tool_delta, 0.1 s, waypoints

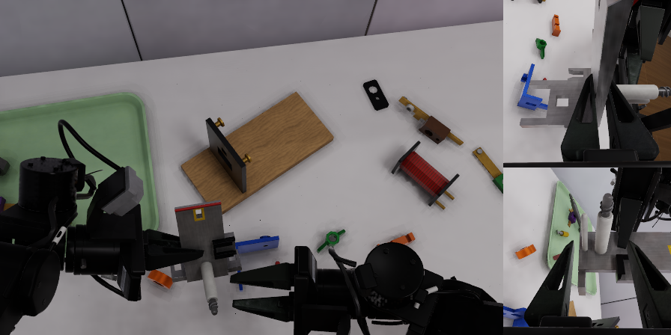R -10 707 120, -100 6 4, -4 -88 48, 43. L -72 703 160, 96 28 6, 19 -49 -85, 8. Camera 912, 0 93 36, 100 0 0

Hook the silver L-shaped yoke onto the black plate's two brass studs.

R497497523500499500498 L500499499499500500492
